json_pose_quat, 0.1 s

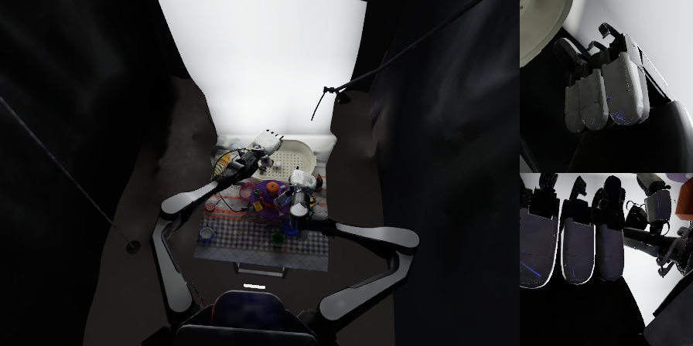R 446 -92 143, 36 67 -65, -88 47 -1, 87, tips 31 130 72, 33 14 80, 22 74 7, 37 72 -7, 50 71 -23. L 628 -45 115, 13 -52 -84, 85 -39 37, 41, tips 24 -104 79, 24 -38 81, 19 -76 9, 34 -74 0, 49 -77 -18. Camera -94 -8 1162, 52 1 -86, 4 -100 1
{"right": {"position": [0.446, -0.092, 0.143], "rotation": [0.360, -0.468, 0.779, 0.211], "gripper": 0.087, "thumb": [0.031, 0.130, 0.072], "index": [0.033, 0.014, 0.080], "middle": [0.022, 0.074, 0.007], "ring": [0.037, 0.072, -0.007], "little": [0.050, 0.071, -0.023]}, "left": {"position": [0.628, -0.045, 0.115], "rotation": [0.267, 0.829, 0.486, -0.079], "gripper": 0.041, "thumb": [0.024, -0.104, 0.079], "index": [0.024, -0.038, 0.081], "middle": [0.019, -0.076, 0.009], "ring": [0.034, -0.074, 0.000], "little": [0.049, -0.077, -0.018]}}

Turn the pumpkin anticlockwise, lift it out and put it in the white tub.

{"right": {"position": [0.441, -0.080, 0.145], "rotation": [0.361, -0.478, 0.769, 0.224], "gripper": 0.093, "thumb": [0.031, 0.129, 0.072], "index": [0.033, 0.015, 0.080]}, "left": {"position": [0.622, 0.001, 0.117], "rotation": [0.299, 0.797, 0.498, -0.167], "gripper": 0.040, "thumb": [0.024, -0.103, 0.079]}}
